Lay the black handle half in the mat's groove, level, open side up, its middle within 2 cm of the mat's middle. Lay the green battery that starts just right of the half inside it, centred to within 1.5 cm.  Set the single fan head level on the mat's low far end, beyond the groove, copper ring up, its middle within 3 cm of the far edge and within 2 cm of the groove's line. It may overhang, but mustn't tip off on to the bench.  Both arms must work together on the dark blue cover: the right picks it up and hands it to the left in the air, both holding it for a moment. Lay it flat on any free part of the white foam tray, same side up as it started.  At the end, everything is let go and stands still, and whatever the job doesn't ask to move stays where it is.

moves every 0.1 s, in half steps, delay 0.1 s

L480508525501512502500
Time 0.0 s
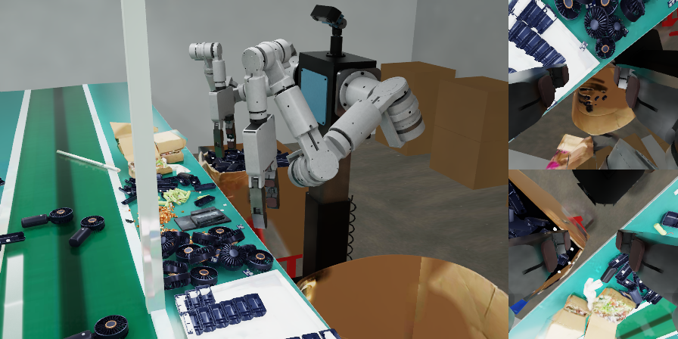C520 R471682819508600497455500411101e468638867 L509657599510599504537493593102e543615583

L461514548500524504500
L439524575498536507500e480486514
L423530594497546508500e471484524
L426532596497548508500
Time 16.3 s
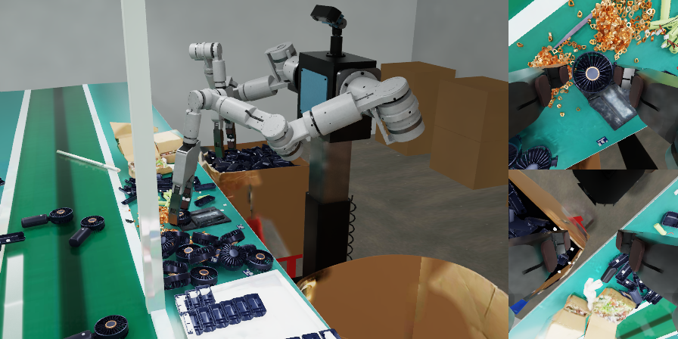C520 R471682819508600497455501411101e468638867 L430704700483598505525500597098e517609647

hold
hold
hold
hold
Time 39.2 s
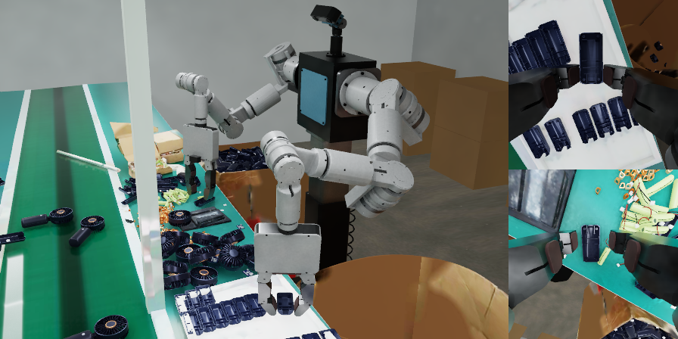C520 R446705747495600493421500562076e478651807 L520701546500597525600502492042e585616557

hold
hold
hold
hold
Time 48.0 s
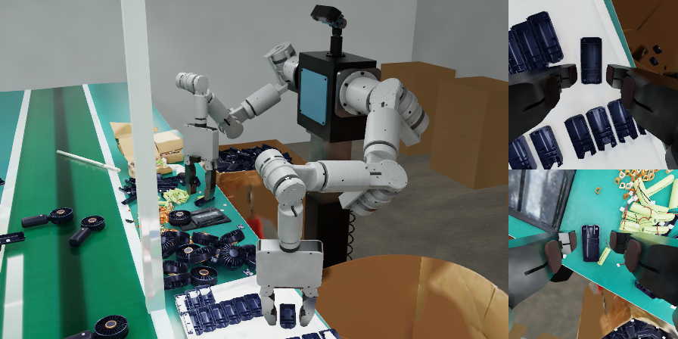C520 R446705747495600493421500562078e478651807 L522707545501595532600501491069e581615558

hold
hold
hold
hold
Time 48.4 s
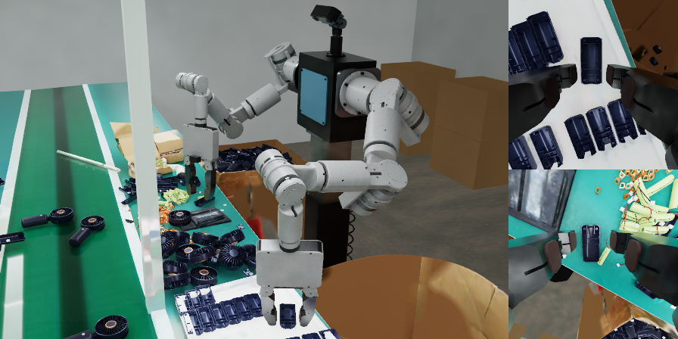C520 R446705747495600493421500562077e478651807 L522707545501595532600501491069e581615558

hold
hold
hold
hold
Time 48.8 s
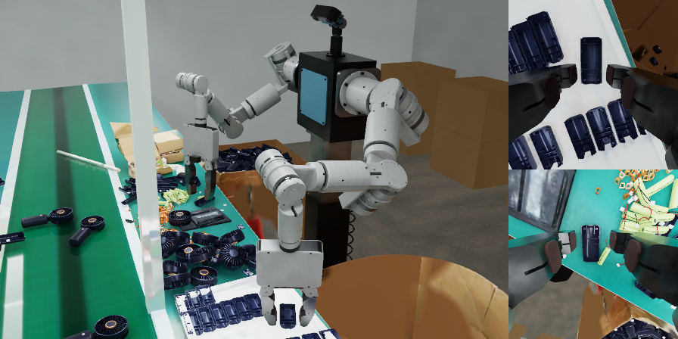C520 R446705747495600493421500562076e478651807 L522707545501595532600501491069e581615558

hold
hold
hold
hold
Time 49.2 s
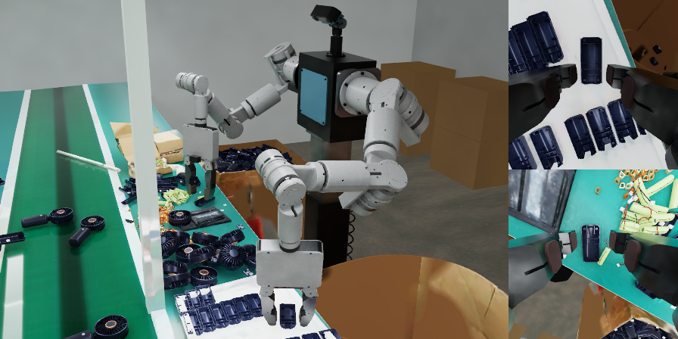C520 R446705747495600493421500562075e478651807 L522707545501595532600501491069e581615558

hold
hold
hold
hold
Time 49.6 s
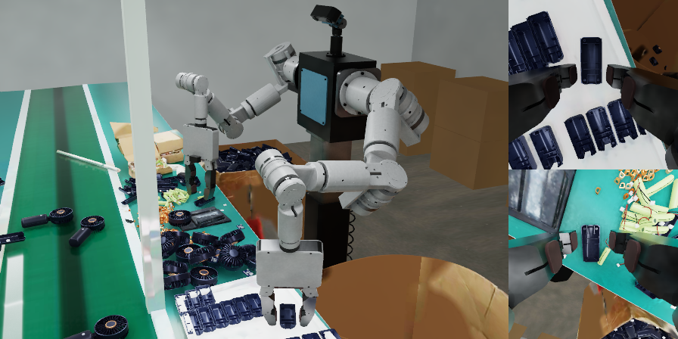C520 R446705747495600493421500562075e478651807 L522707545501595532600501491069e581615558

hold
hold
hold
hold
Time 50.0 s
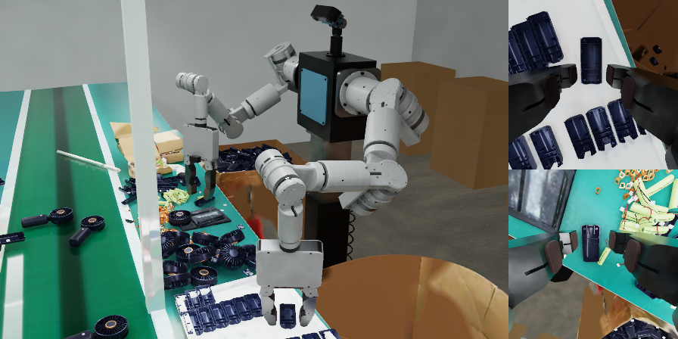C520 R446705747495600493421500562076e478651807 L522707545501595532600501491069e581615558

hold
hold
hold
hold
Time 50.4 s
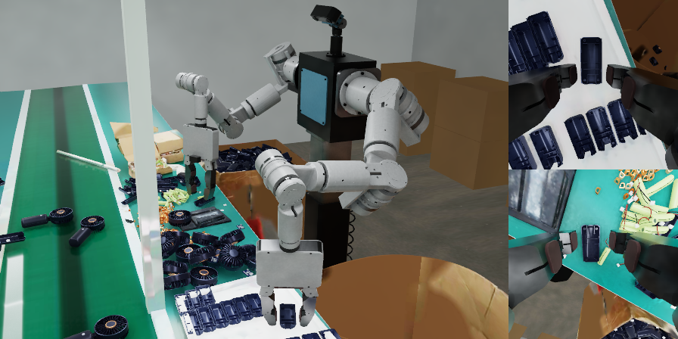C520 R446705747495600493421500562077e478651807 L522707545501595532600501491069e581615558

hold
hold
hold
hold
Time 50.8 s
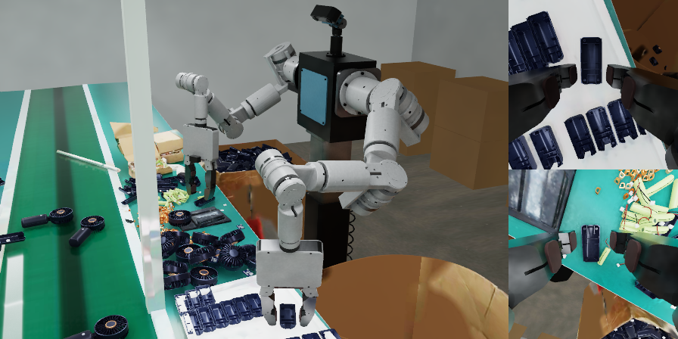C520 R446705747495600493421500562078e478651807 L522707545501595532600501491069e581615558

hold
hold
hold
hold
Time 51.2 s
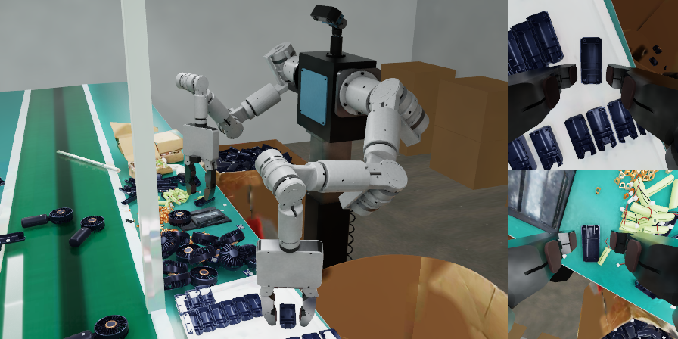C520 R446705747495600493421500562077e478651807 L522707545501595532600501491069e581615558

hold
hold
hold
hold
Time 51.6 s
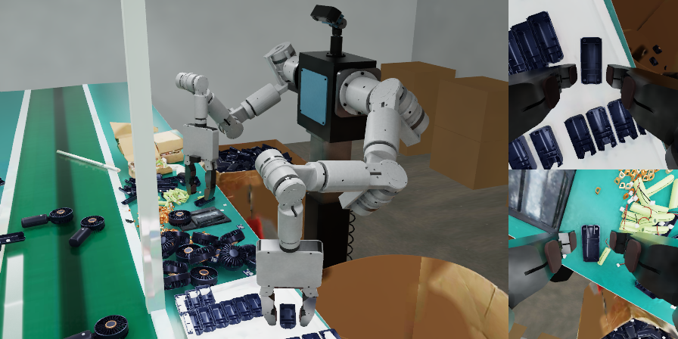C520 R446705747495600493421500562076e478651807 L522707545501595532600501491069e581615558

hold
hold
hold
hold
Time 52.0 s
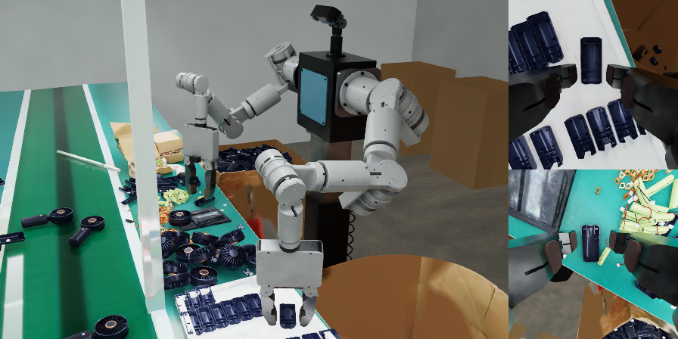C520 R446705747495600493421500562075e478651807 L522707545501595532600501491069e581615558

hold
hold
hold
hold
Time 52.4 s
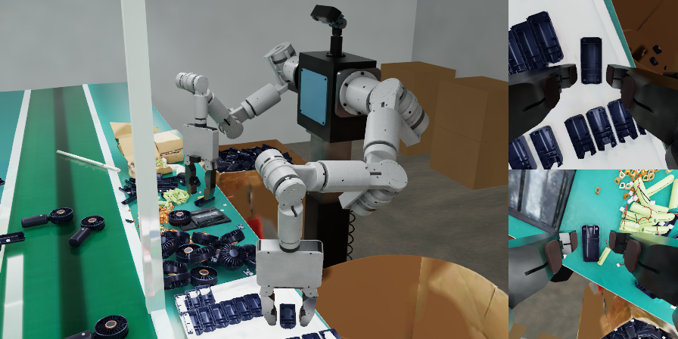C520 R446705747495600493421500562075e478651807 L522707545501595532600501491069e581615558

hold
hold
hold
hold
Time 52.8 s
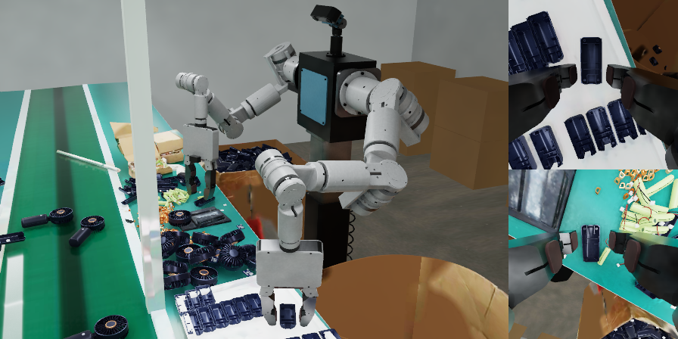C520 R446705747495600493421500562076e478651807 L522707545501595532600501491069e581615558

hold
hold
hold
hold
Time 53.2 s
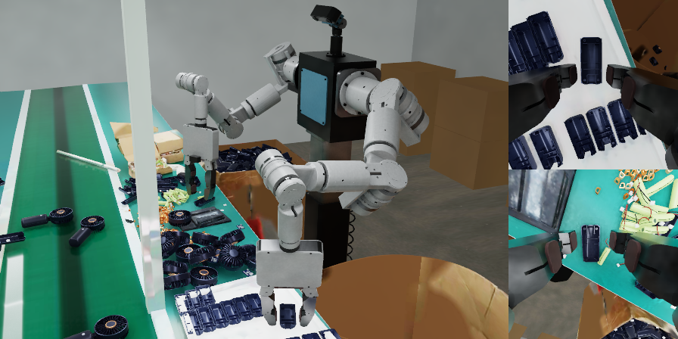C520 R446705747495600493421500562077e478651807 L522707545501595532600501491069e581615558

hold
hold
hold
hold
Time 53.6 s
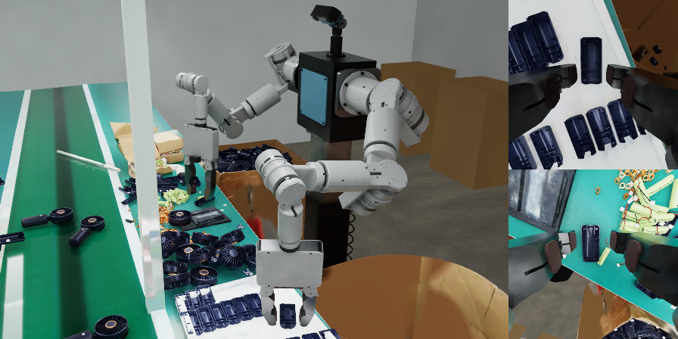C520 R446705747495600493421500562078e478651807 L522707545501595532600501491069e581615558

R503514492501498502493 L500478500
R507530484 L500456500
R505534492498498501507 L498444501500500500512
R504536499 L499438498500500500512
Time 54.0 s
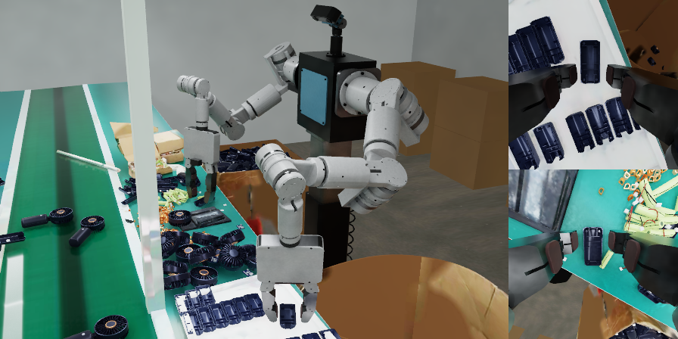C520 R447709745494600492421500561070e480653807 L522703544502595532600501491073e581613557

R501526502 L497438499498500501518
R501514502502500499505 L497440499498498501515
R501506502502500499475 L499456498501500502510
R500500500500500500472 L499472498501500502505
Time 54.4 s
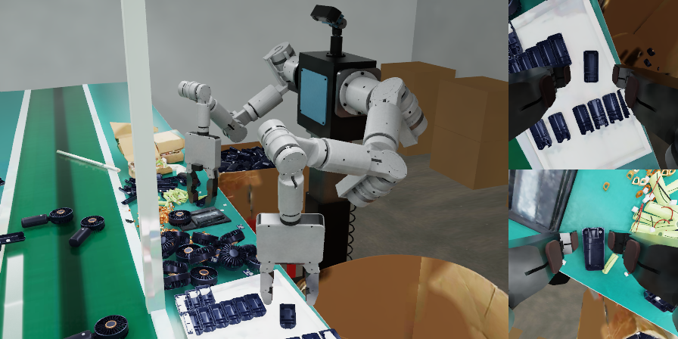C520 R447713744494599492420500560058e482656808 L522690544501595531600501492098e580608556

R498498501500500500507e508504493 L497486499
R499496503e506502493
R499498498500500500505
R500500500500500500506
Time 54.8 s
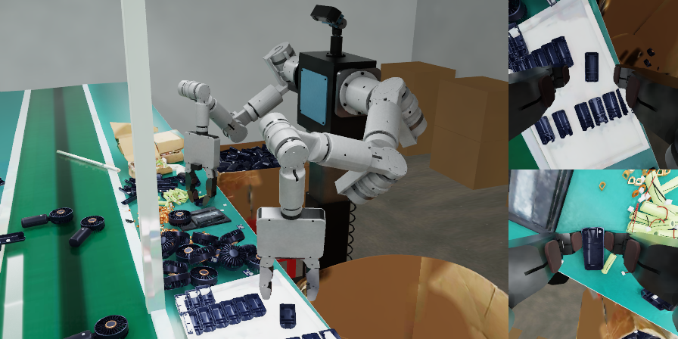C520 R446713745494600492420499560042e482656807 L522687544501595532600502492101e580606556

hold
R498500501500502500505
hold
R499476498
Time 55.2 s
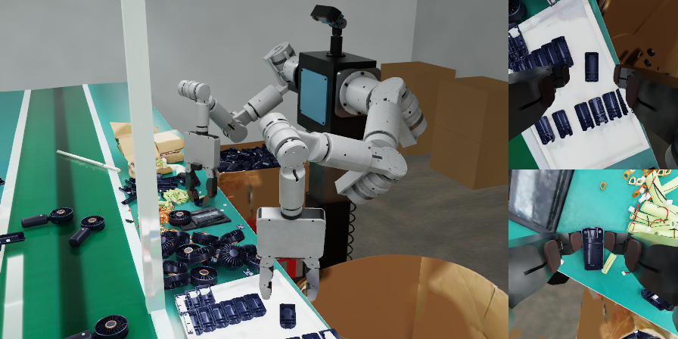C520 R446713745494600492420500560042e482655807 L522687544501595532600502492101e580606556

R500454500
R499444477499508503500
R499444458499516503500
R502466428500526500500
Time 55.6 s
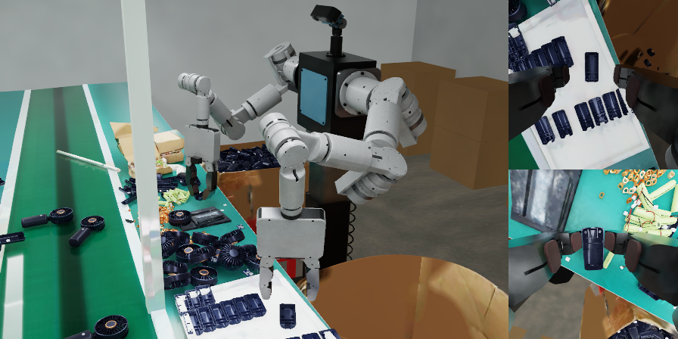C520 R447704742493599493423499564042e480651801 L522687544501595532600502492101e580606556

R503488404499536498500
R509496396499536498500
R509498396500536500500
R508500409500532500500
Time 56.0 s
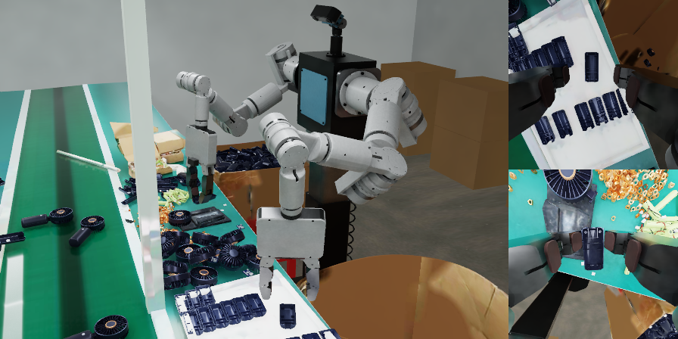C520 R446701723492600495443499582042e483642786 L522687544501595532600502492101e580606556

R508502422500528500500
R506508450500518500500
R506514476500506500500
R502510493
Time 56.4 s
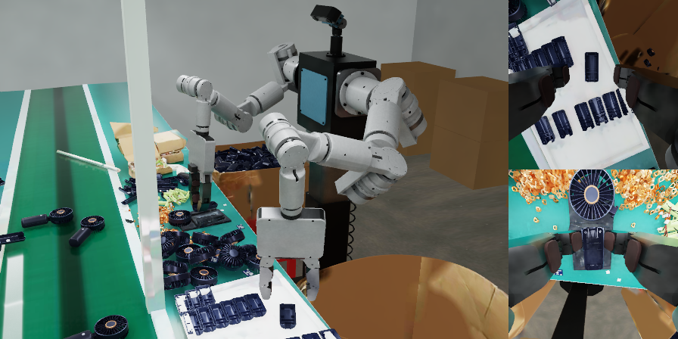C520 R448702709490599496458500591042e488636775 L522687544501595532600502492101e580606556

hold
hold
hold
R497508499
R492518497
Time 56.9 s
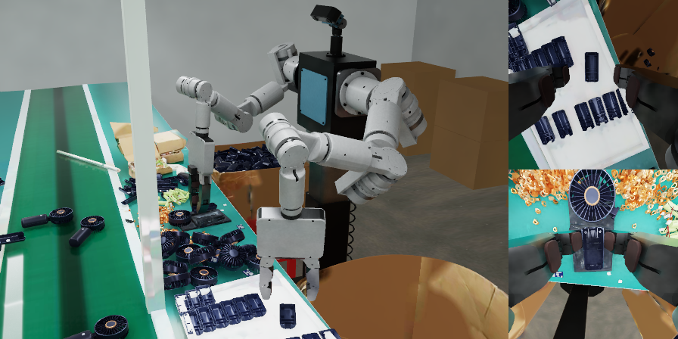C520 R447703708490599496459500591042e488636775 L522687544501595532600502492101e580606556

R496520500
R500518500
R500510500500500500530
R501502502500500500530
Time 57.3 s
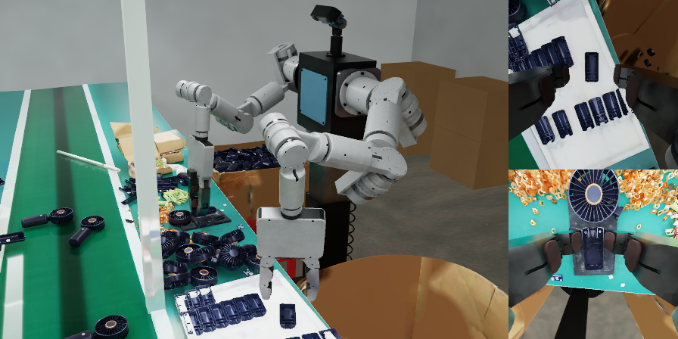C520 R447706707490599496459500591051e489637775 L522687544501595532600502492101e580606556

R500500500500500500508
hold
hold
hold
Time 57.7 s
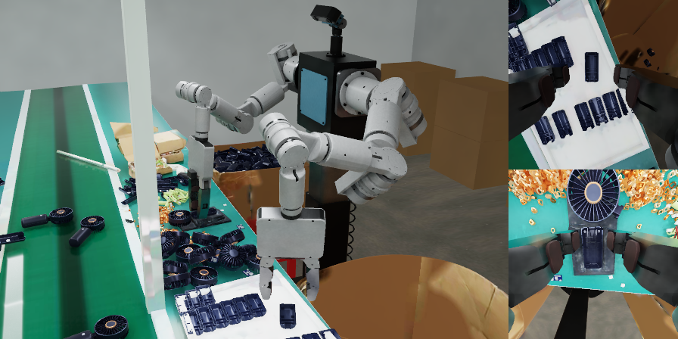C520 R447707708491599496459500591067e489637776 L522687544501595532600502492101e580606556

hold
hold
hold
hold
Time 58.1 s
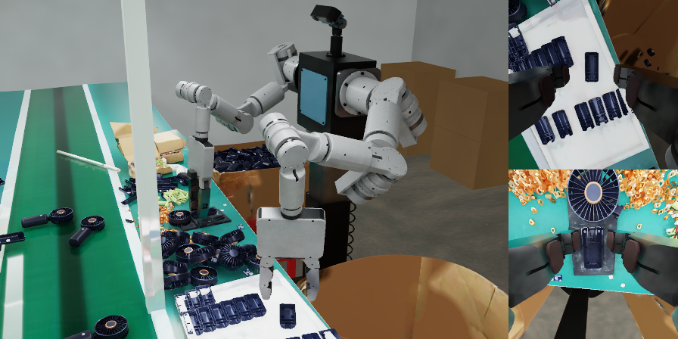C520 R447707708491599496459500591067e489637776 L522687544501595532600502492101e580606556

hold
hold
hold
R500500500500500500505
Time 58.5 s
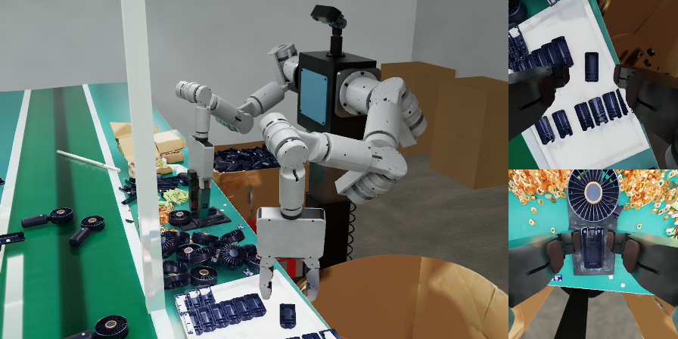C520 R447707708491599496459500591068e489637776 L522687544501595532600502492101e580606556

hold
hold
hold
hold
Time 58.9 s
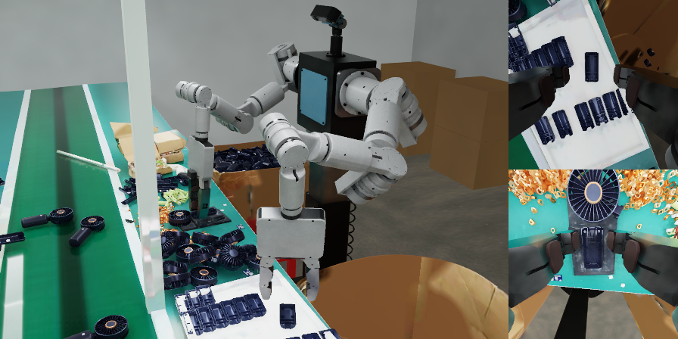C520 R447707708491599496459500591069e489637776 L522687544501595532600502492101e580606556

hold
hold
hold
hold
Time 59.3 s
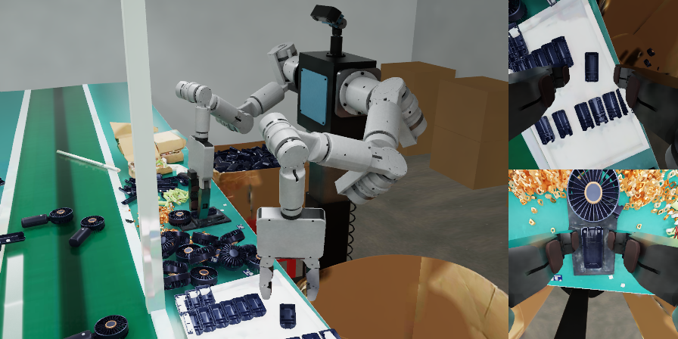C520 R447707708491599496459500591070e489637776 L522687544501595532600502492101e580606556

hold
hold
R500500500500500500505
hold
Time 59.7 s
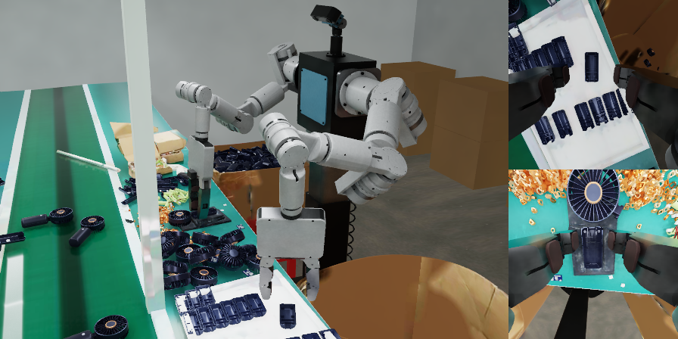C520 R447707708491599496459500591070e489637776 L522687544501595532600502492101e580606556

hold
hold
hold
hold
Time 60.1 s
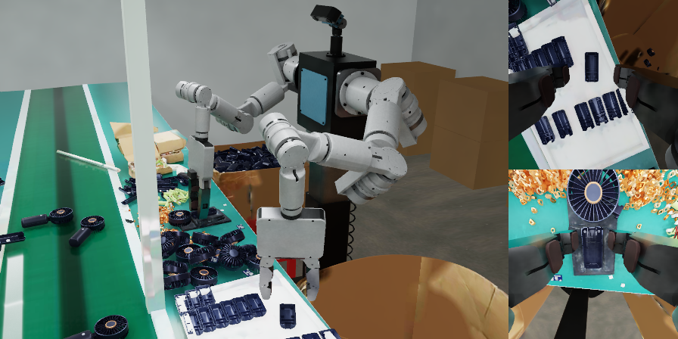C520 R447707708491599496459500591070e489637776 L522687544501595532600502492101e580606556

hold
hold
hold
hold
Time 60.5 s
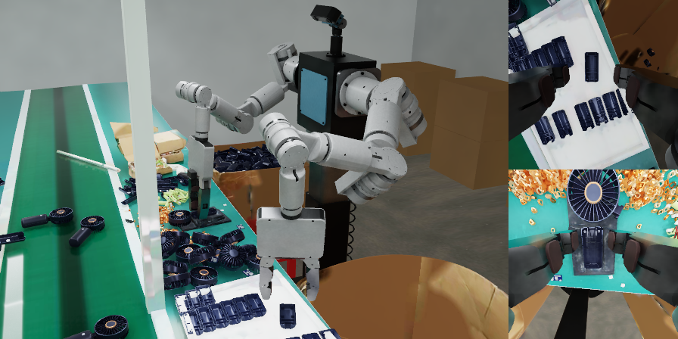C520 R447707708491599496459500591070e489637776 L522687544501595532600502492101e580606556

hold
hold
hold
hold
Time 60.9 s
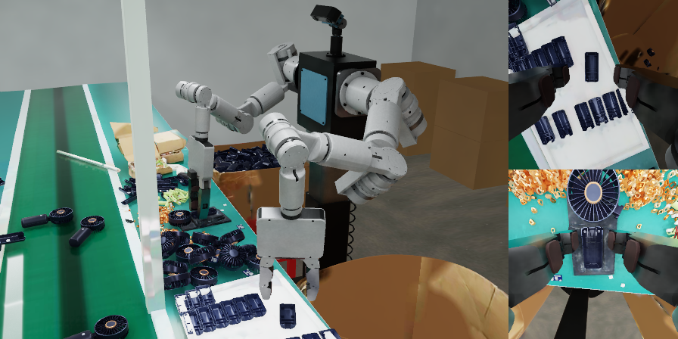C520 R447707708491599496459500591069e489637776 L522687544501595532600502492101e580606556

hold
hold
hold
hold
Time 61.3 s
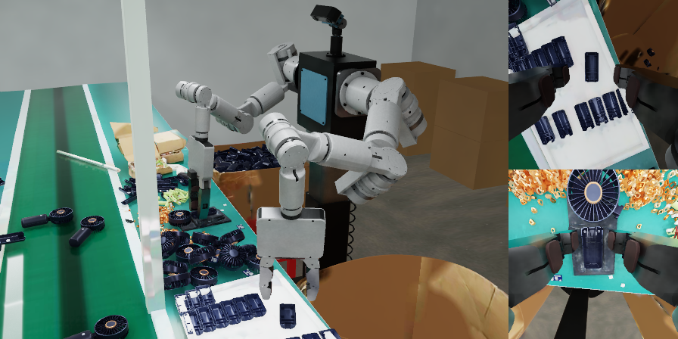C520 R447707708491599496459500591069e489637776 L522687544501595532600502492101e580606556

hold
hold
hold
hold
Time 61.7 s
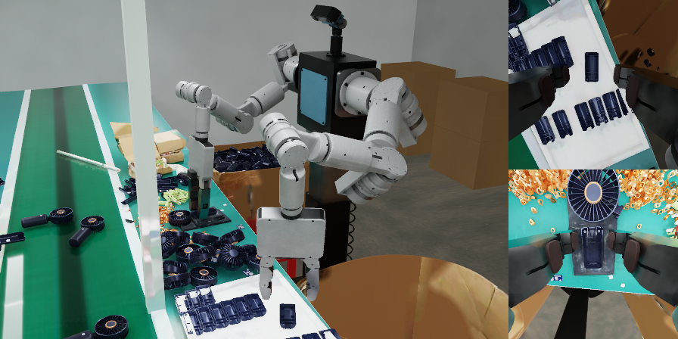C520 R447707708491599496459500591069e489637776 L522687544501595532600502492101e580606556

hold
hold
hold
hold
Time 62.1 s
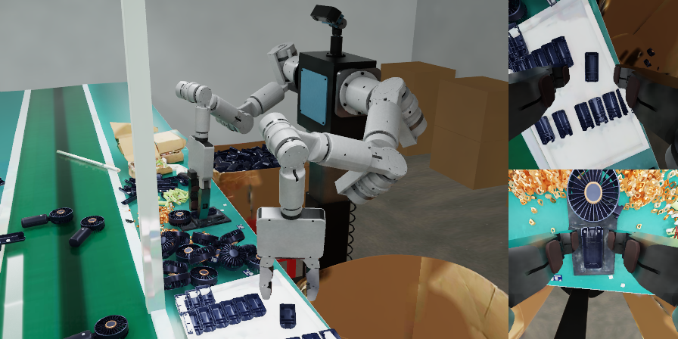C520 R447707708491599496459500591069e489637776 L522687544501595532600502492101e580606556

hold
hold
hold
hold
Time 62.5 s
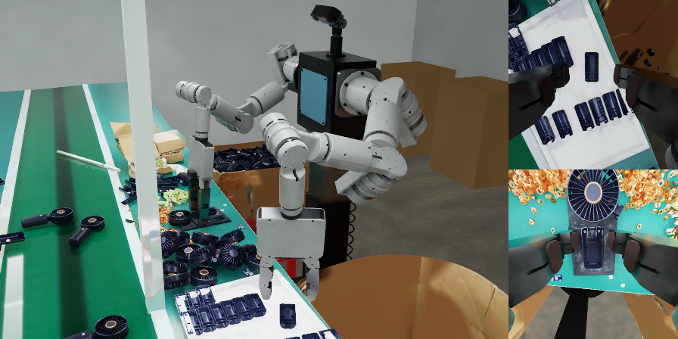C520 R447707708491599496459500591069e489637776 L522687544501595532600502492101e580606556

hold
hold
hold
hold
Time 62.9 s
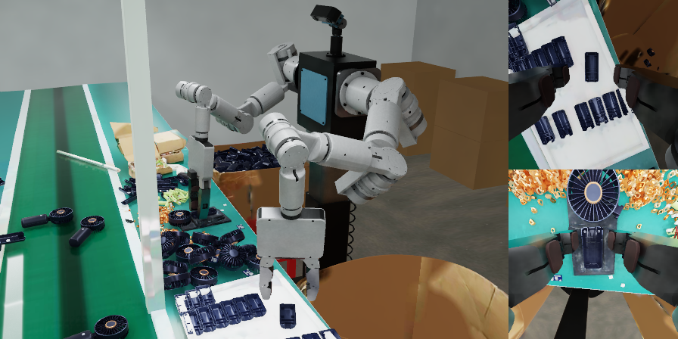C520 R447707708491599496459500591069e489637776 L522687544501595532600502492101e580606556

hold
hold
hold
hold
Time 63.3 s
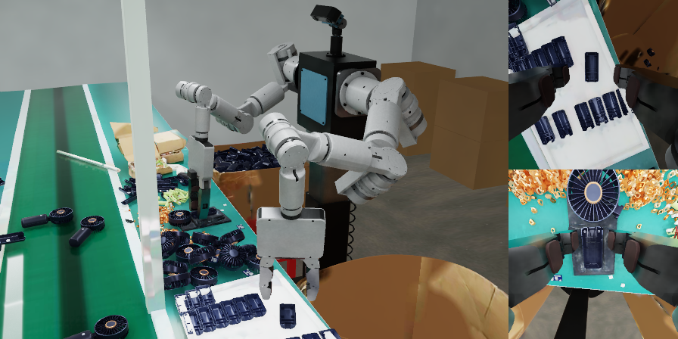C520 R447707708491599496459500591069e489637776 L522687544501595532600502492101e580606556

hold
hold
hold
hold
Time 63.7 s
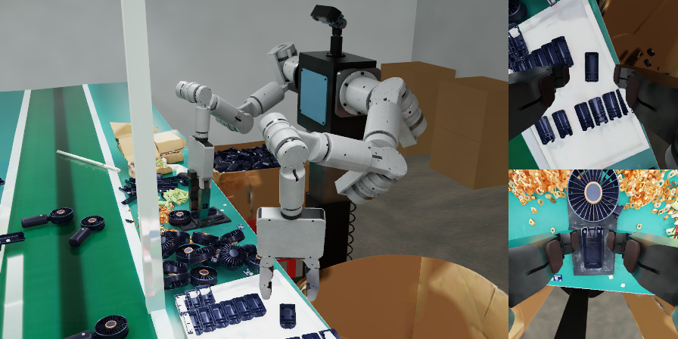C520 R447707708491599496459500591068e489637776 L522687544501595532600502492101e580606556

hold
hold
hold
hold
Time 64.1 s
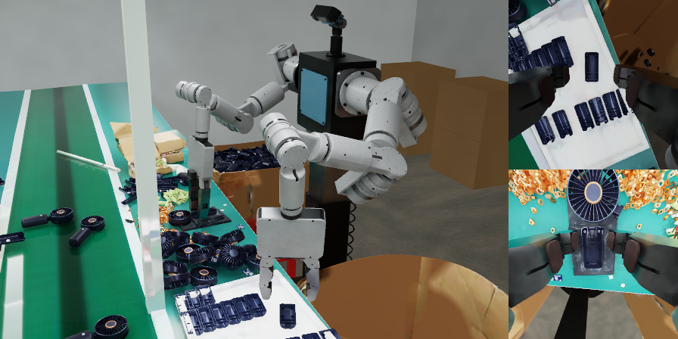C520 R447707708491599496459500591068e489637776 L522687544501595532600502492101e580606556

hold
hold
hold
hold
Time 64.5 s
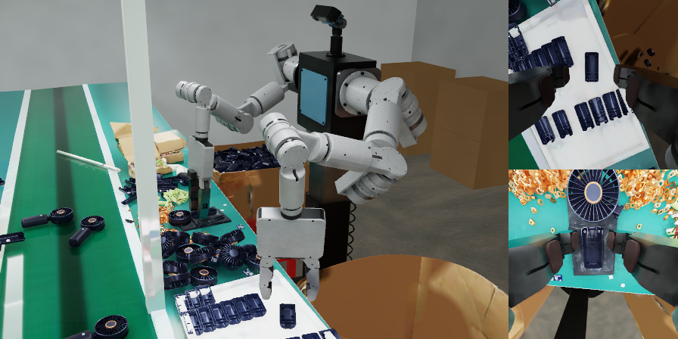C520 R447707708491599496459500591068e489637776 L522687544501595532600502492101e580606556

hold
hold
hold
hold
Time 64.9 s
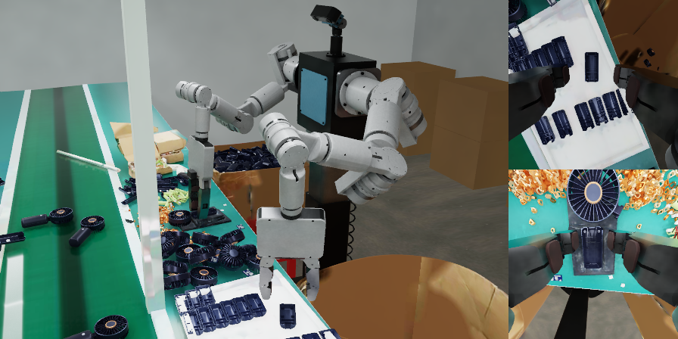C520 R447707708491599496459500591068e489637776 L522687544501595532600502492101e580606556

hold
hold
hold
hold
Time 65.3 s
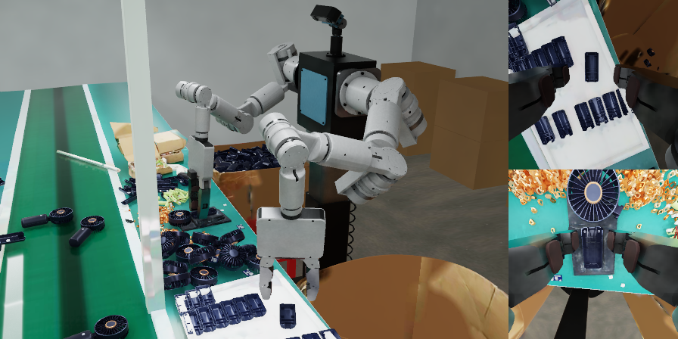C520 R447707708491599496459500591067e489637776 L522687544501595532600502492101e580606556

hold
hold
hold
R500472506
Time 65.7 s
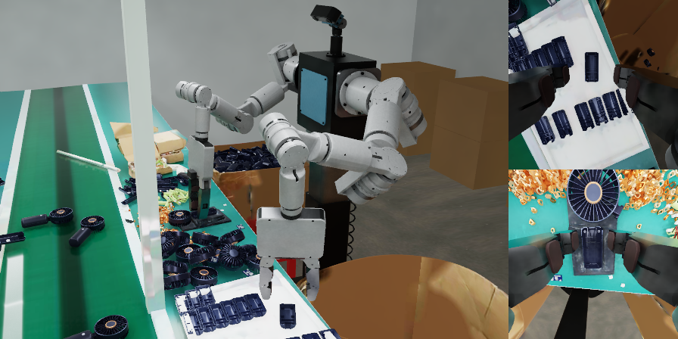C520 R447707708491599496459500591068e489637776 L522687544501595532600502492101e580606556

R501446513
R498462556500498500496
R499486601
R498500617501500497500
